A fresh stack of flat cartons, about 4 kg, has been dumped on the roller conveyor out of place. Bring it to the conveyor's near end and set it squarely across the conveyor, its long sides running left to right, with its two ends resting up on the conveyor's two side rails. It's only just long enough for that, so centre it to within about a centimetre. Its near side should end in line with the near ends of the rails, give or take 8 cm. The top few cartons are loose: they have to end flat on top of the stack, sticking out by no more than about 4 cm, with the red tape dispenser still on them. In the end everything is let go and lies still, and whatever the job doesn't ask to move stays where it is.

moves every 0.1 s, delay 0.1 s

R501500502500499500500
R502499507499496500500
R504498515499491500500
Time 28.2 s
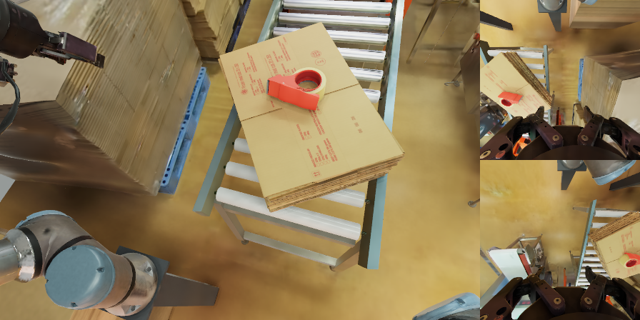C561 R630589287513588546404499529087 L410588355515588545404501529088

R507496525498485500500
R510495537498479501500
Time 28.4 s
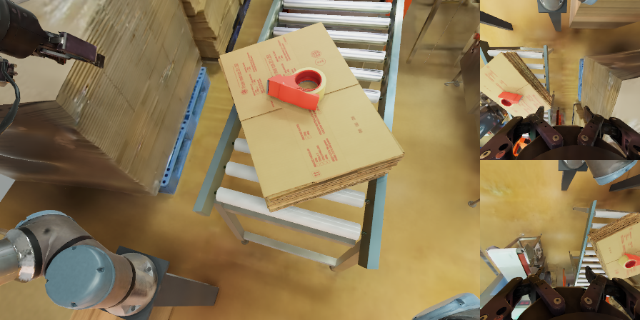C561 R631589290510588546403499524087 L410588355515588545404501529088

R513497549497473501500
R514501562497467501500
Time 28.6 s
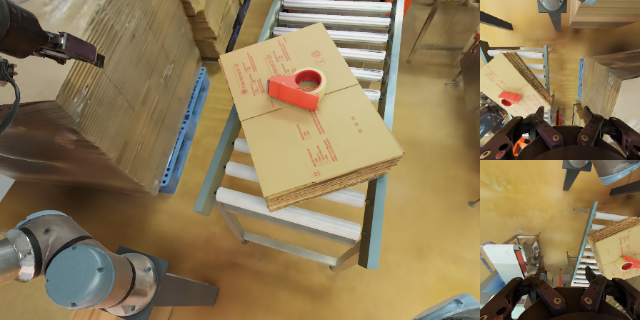C561 R632588294507589546401499517087 L410588355515588545404501529088

R514507575497462501500
R513514588497457502500
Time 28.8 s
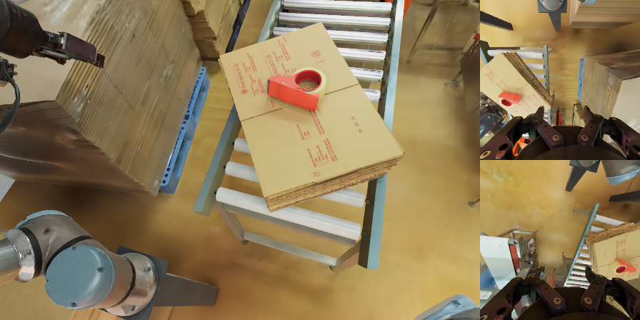C561 R634588301500589545400499503087 L410588355515588545404501529088

R509524600498453502500
R504536611498450503500
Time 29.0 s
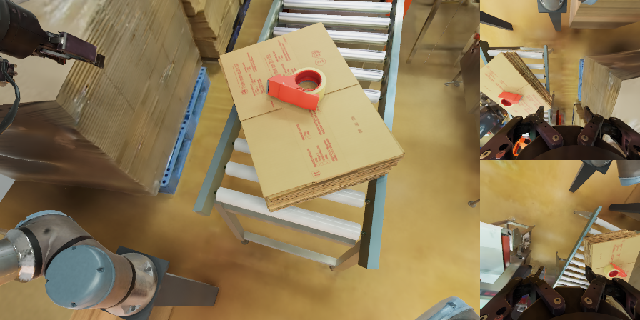C561 R635590312491590543401498485087 L410588355515588545404501529088

R496549620500447503500
R494543595500459503500
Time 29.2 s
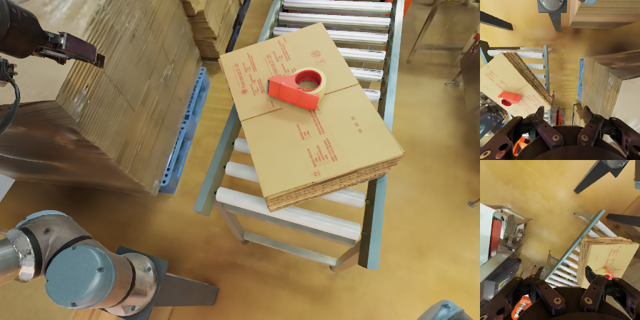C561 R636596329479590538409496459087 L410588355515588545404501529088

R485554599501458503500
R475567603502456504500
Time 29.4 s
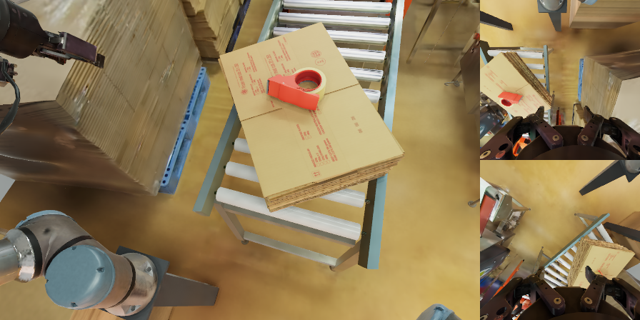C561 R635600337473590535415495448087 L410588355515588545404501529088

R478556582502465503500
R467570590502461504500
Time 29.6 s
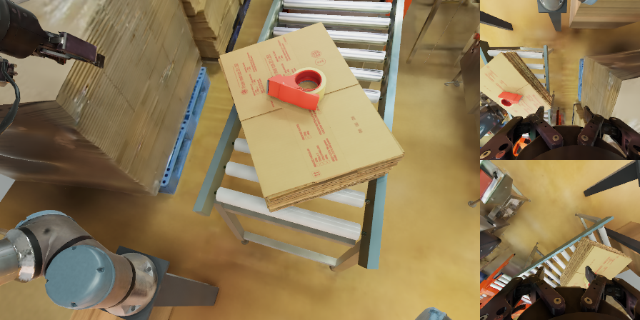C561 R632609352465589530428494431087 L410588355515588545404501529088

R456585593503459505500
R462570574503467505500
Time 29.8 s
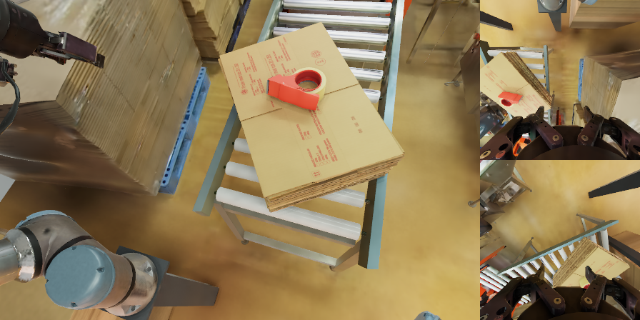C561 R628618362459588524440494420087 L410588355515588545404501529088

R450586579504463506500
R439598579504461507500
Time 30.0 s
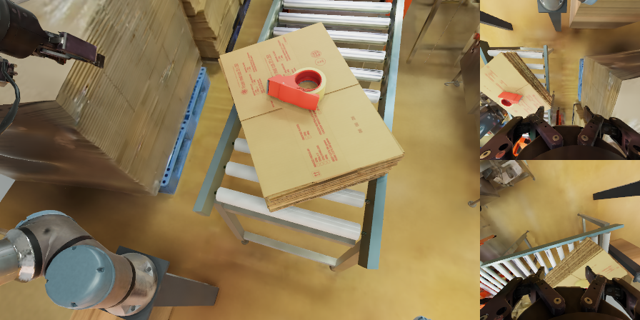C561 R624625369455587520449494414087 L410588355515588545404501529088

R449581562503469506500
R437594563504467507500
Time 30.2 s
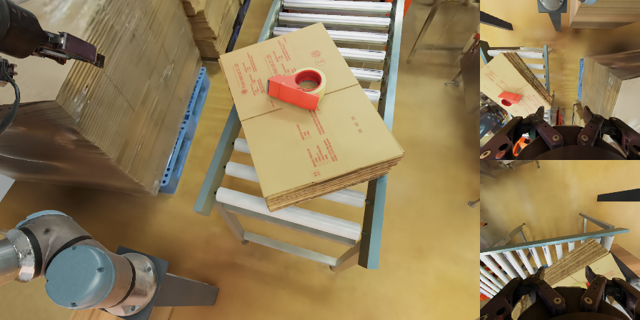C561 R617636378450585514463494407087 L410588355515588545404501529088

R429603558504466508500
R441583545504473506500
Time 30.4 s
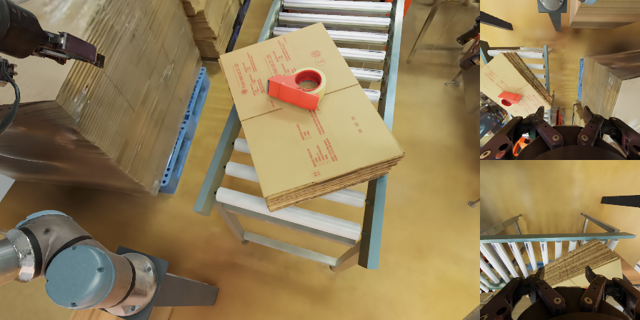C561 R610647385446584509476495403087 L410588355515588545404501529088

R433592542504471507500
R429596536504471507500
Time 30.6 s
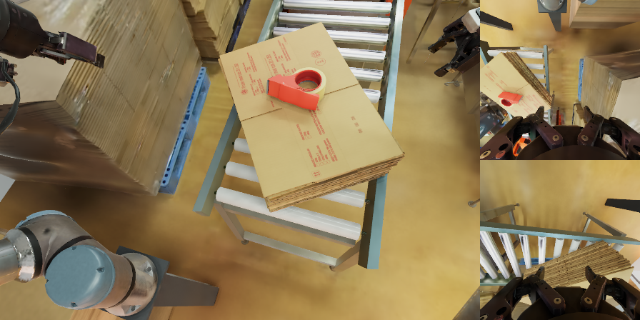C561 R602658391443582503488496401087 L410588355515588545404501529088

R424602532504471508500
R439581523504477506500
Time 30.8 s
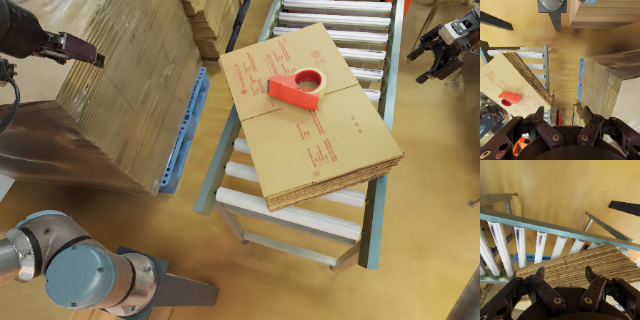C561 R594669396441580498500497400087 L410588355515588545404501529088

R441577518503479506500
R446569512503482506500
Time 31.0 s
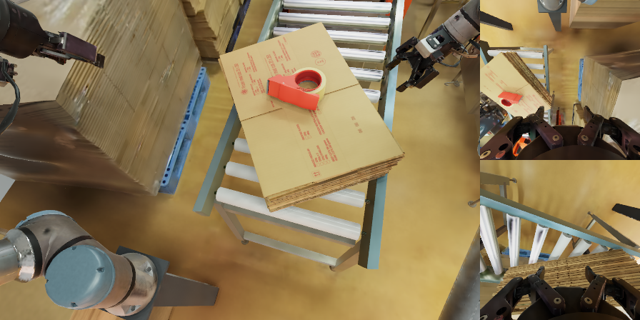C561 R586679398439579493510499401087 L410588355515588545404501529088

R452562509503484505500
R462549506502488505500
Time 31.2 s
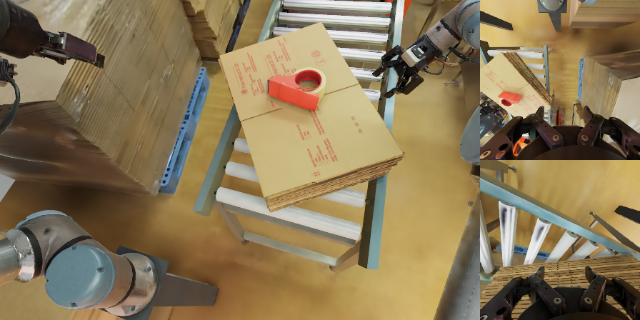C561 R580687400438577489518501402087 L410588355515588545404501529088

R474533504501492503500
R485520502501495502500
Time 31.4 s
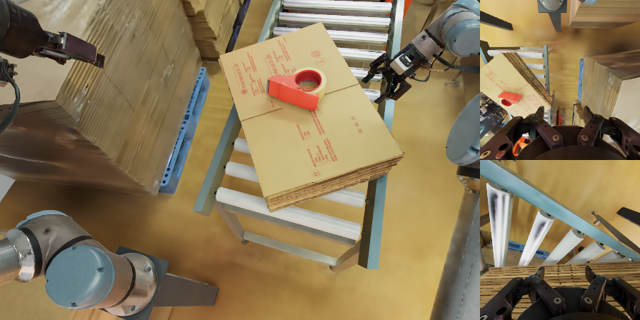C561 R576693401437576487522502403087 L410588355515588545404501529088

R492511501
R496506501
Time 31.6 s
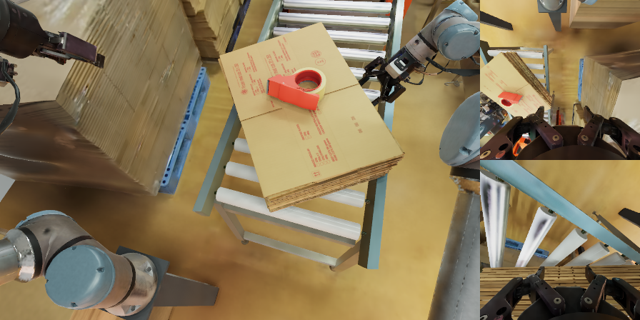C561 R574695401437576486524502403087 L410588355515588545404501529088

R497503500
R498502500
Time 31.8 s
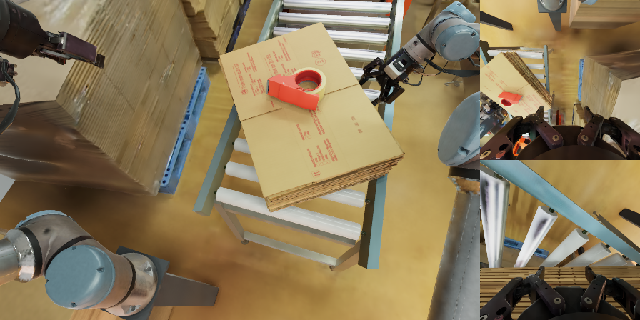C561 R574695401437576486524502403087 L410588355515588545404501529088

hold
hold
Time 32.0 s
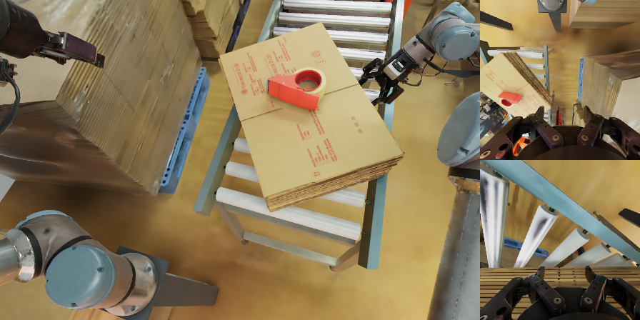C561 R574695401436576486525502403087 L410588355515588545404501529088

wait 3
L502501501
L506505505500502500500
L513510512500503500500
L522518520500506499500
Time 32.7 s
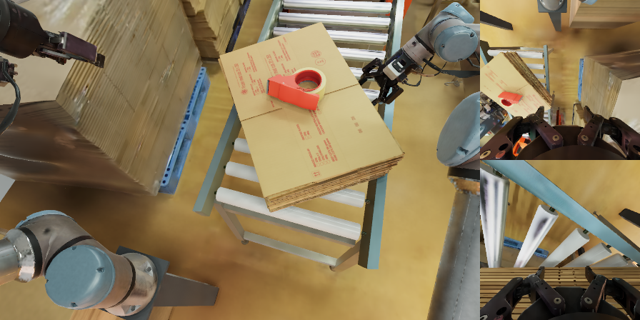C561 R574696401436576486525503403087 L411589356515588545405501530088

L531527527499508499500
L539536534499511499500
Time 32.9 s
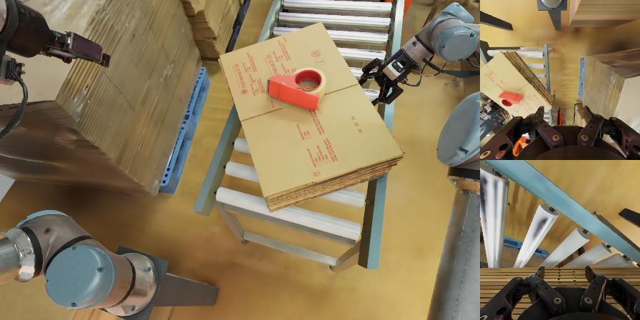C561 R574696401436576486525503403087 L414591358517588545405502532088

L546546540499513498500
L552555543500515498500
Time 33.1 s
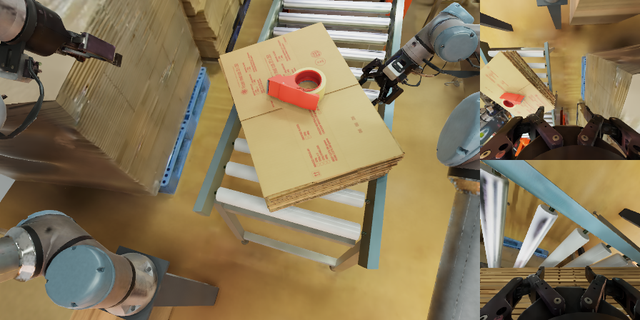C561 R574696401436576486525502403087 L420597364520588543408502538088

L555565545500517497500
L558573545501518497500
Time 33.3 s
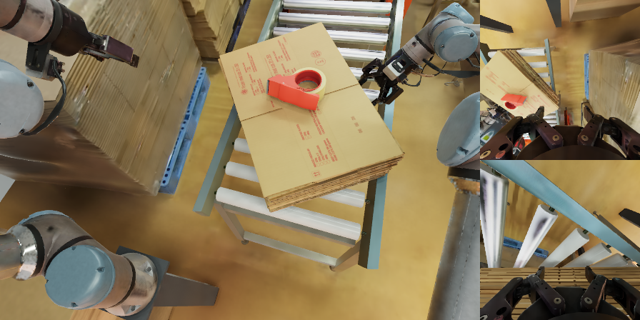C561 R574696401436576486525502403087 L427604369524588541410503544088

L558581543501520497500
L557588539502521497500
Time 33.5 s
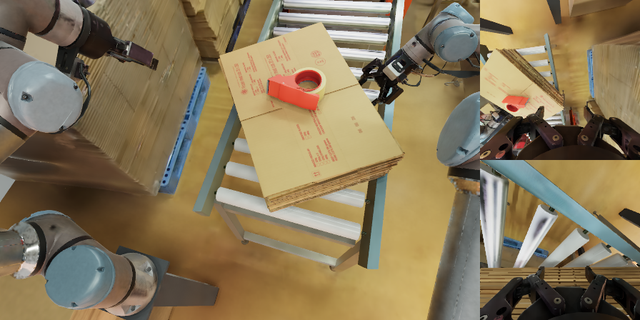C561 R574696401436576486525502403087 L432611374527587540413504549088

L555594534502522496500
L551599527503523496500
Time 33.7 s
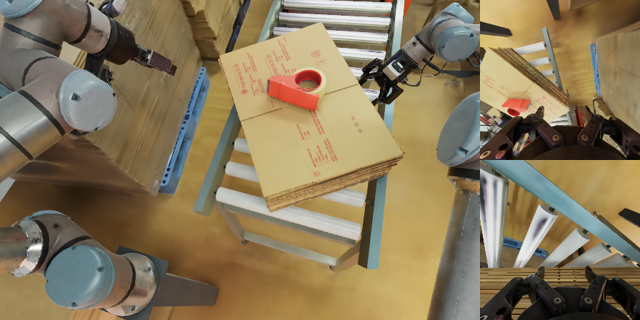C561 R574696401436576486525502403087 L439621378532587538418505557088

L547602520503524496500
L542603512504524495500
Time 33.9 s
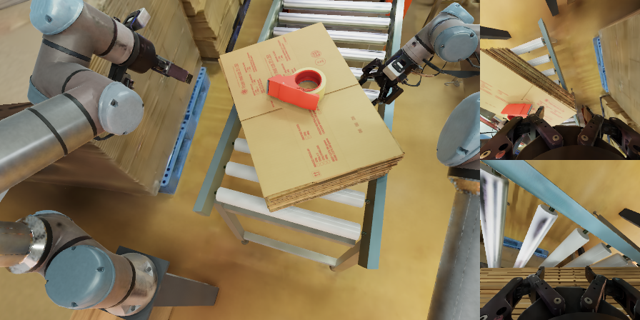C561 R574696401436576486525502403087 L447636382538585535426506567088

L536602503505524495500
L530600494505524495500
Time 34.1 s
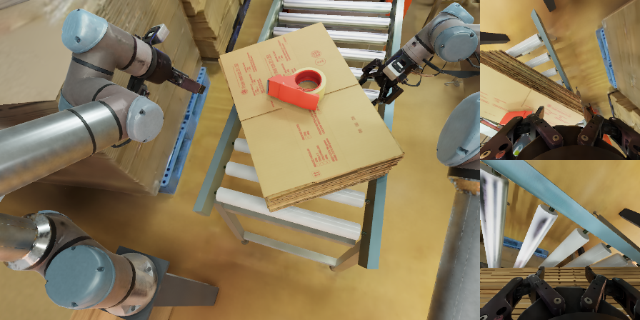C561 R574696401436576486525502403087 L450646383542584533431506572088

L524595486506524495500
L519590479506523494500
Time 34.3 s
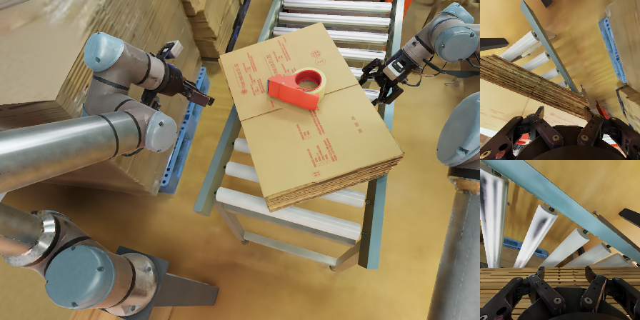C561 R574696401436576486525502403087 L455661382548582530441505580088

L514583473507523494500
L510575468507522494500
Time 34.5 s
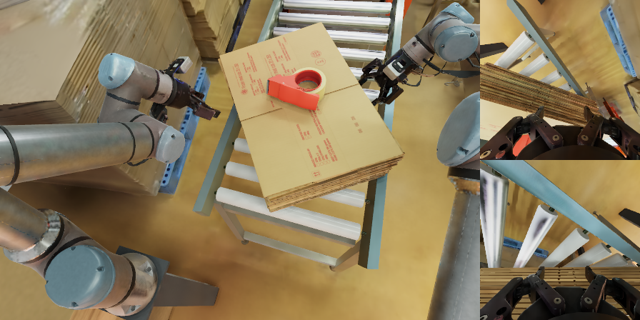C561 R574696401436576486525502403087 L456668380552581528447505585088

L506567465507520494500
L502558463507519495500
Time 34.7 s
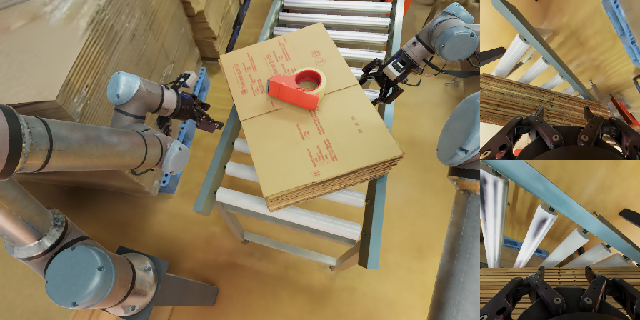C561 R574696401436576486525502403087 L458677377556579525455503589088

L500550462506517495500
L498542463506515496500
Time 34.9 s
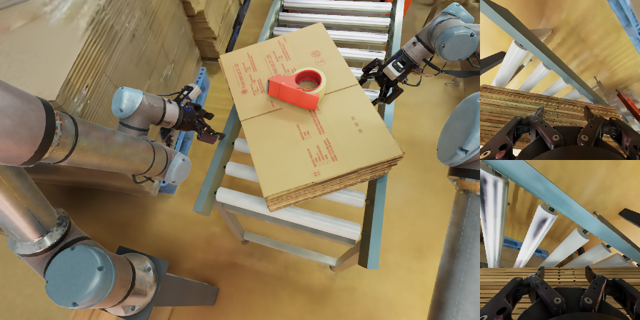C561 R574696401436576486525502403087 L458684372560577523462502592088

L497534466505513496500
L497527470505511496500
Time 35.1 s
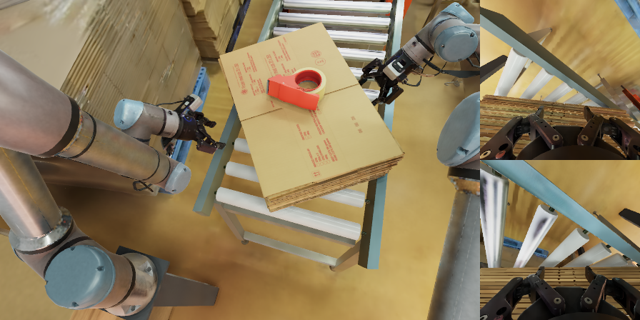C561 R574696401436576486525502403087 L458689368563575521468500595088

L497521476504509497500
L498514482503507498500
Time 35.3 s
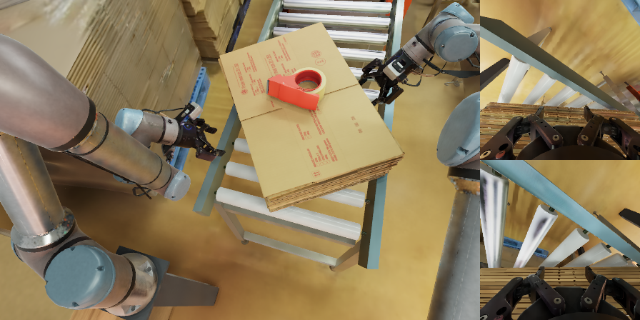C561 R574696401436576486525502403087 L457692364565574520472499596088

L499509488502504499500
L499505493
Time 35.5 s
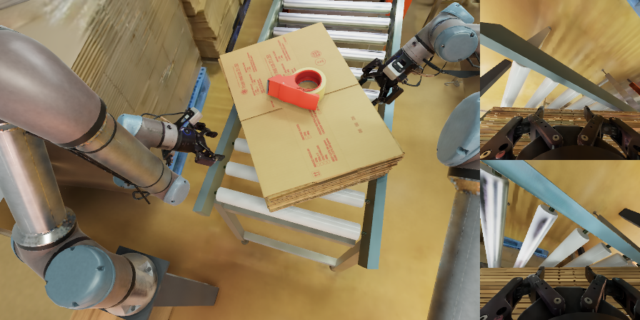C561 R574696401436576486525502403087 L457694363566573519474498597088

L499503496
L500502498
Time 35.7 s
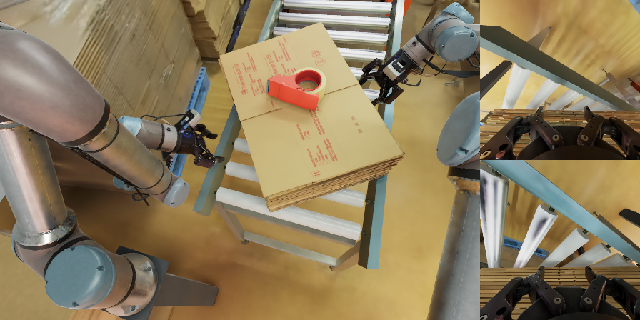C561 R574696401436576486525502403087 L457694362566573519475497597088

hold
hold
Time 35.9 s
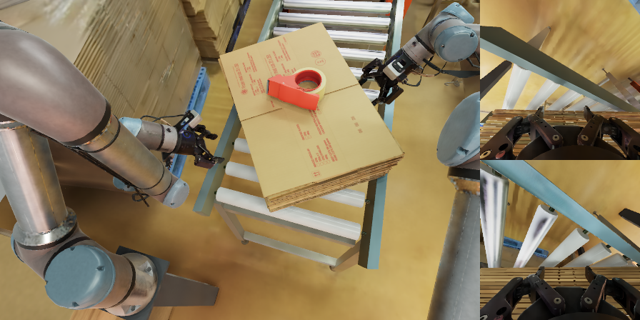C561 R574696401436576486525502403087 L457694362566573519475497597088

hold
hold
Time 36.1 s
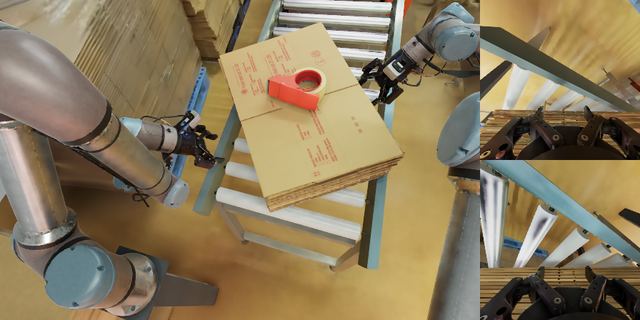C561 R574696401436576486525502403087 L457695362566573519475497597088

hold
R498503500 L503502501500500500460
R496506499 L506504502500500500460
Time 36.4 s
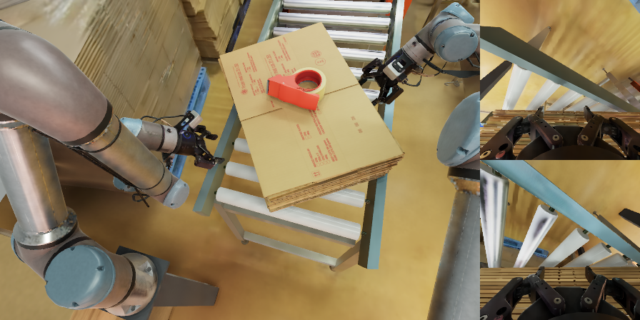C561 R574696401436576486525502403087 L457695361566573519475497597088

R494508499 L508506503500500500460
R492510498 L510507504
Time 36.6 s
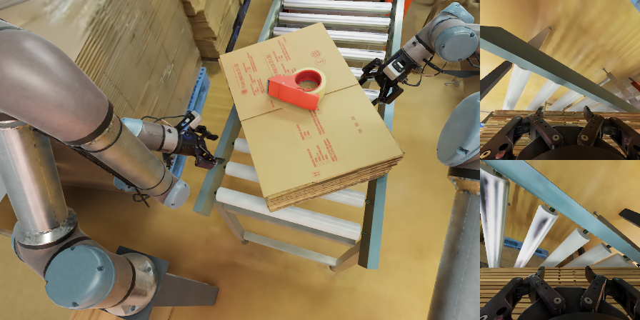C561 R574696401437576486525503403087 L458695361566573519475497597074

R491512497 L511508504500500500460
R491513497 L511508504500500500460
